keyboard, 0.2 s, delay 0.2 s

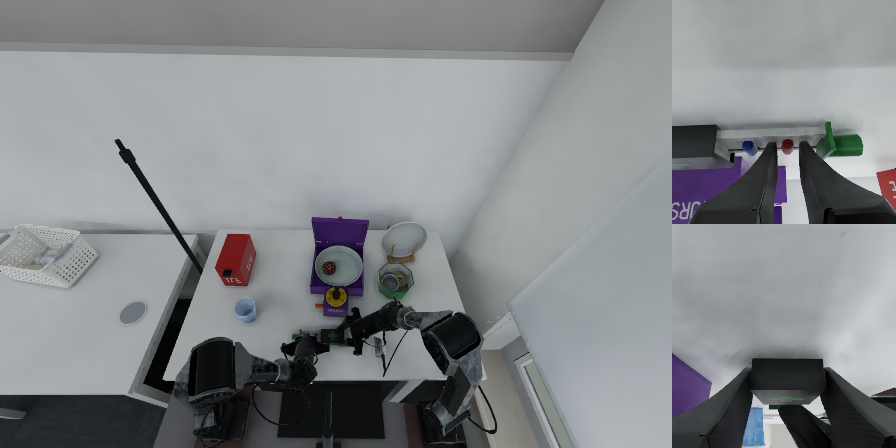R 36 914 315, -64 77 0, 0 0 -100, 46. L -78 912 309, -2 74 67, -100 0 -2, 14. Camera 934, 1 75 66, 100 -2 0

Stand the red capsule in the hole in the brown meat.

R> x4 L> f2 w2 x1
